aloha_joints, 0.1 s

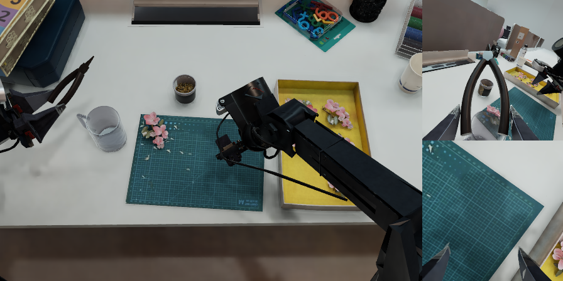R joints 32 101 79 -44 3 0, 359 -91 90, 33 17 -93, 51 -86 3, 68. L joints 23 100 45 58 80 -19, 396 285 191, 55 -83 0, -79 -53 31, 49. Camera -3 -5 851, 43 -2 -90, -1 -100 2
[0.398, 1.737, 0.783, 1.011, 1.391, -0.337, 0.55, 0.558, 1.770, 1.375, -0.760, 0.050, 0.001, 0.77]

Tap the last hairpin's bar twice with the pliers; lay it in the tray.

[0.398, 1.737, 0.783, 1.011, 1.391, -0.337, 0.34, 0.616, 1.835, 1.450, -0.744, 0.084, 0.078, 0.77]
